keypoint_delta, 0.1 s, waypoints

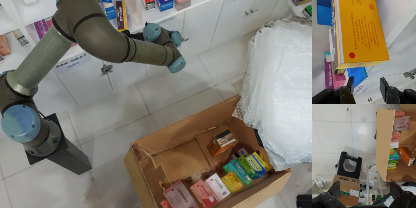R 201 725 -194, 44 88 20, -45 1 89, 88. L -182 1225 793, -86 44 25, 43 90 -11, 48. Camera 1853, 0 93 35, 100 0 0

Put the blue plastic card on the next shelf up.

L500505501495493501501500500
